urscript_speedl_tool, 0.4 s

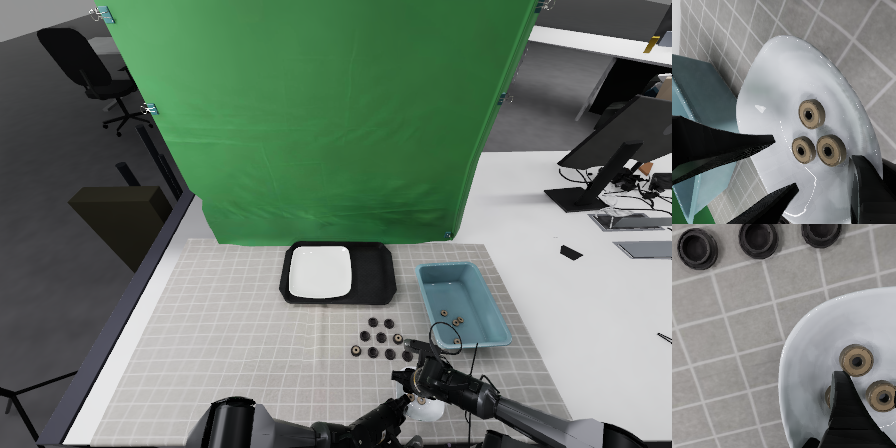R 199 819 202, 5 98 18, 97 0 -26, 29. L 156 841 154, 63 67 40, -55 75 -37, 3. Camera 923, -1 72 69, 100 2 0

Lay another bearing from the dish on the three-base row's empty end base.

speedl(in_tool([0.000, 0.002, 0.011, 0.03, -0.02, -0.12]), a=5) # right
rq_move(184) # right
speedl(in_tool([0.000, 0.000, 0.000, 0.00, 0.00, 0.00]), a=5) # left
rq_move(255) # left
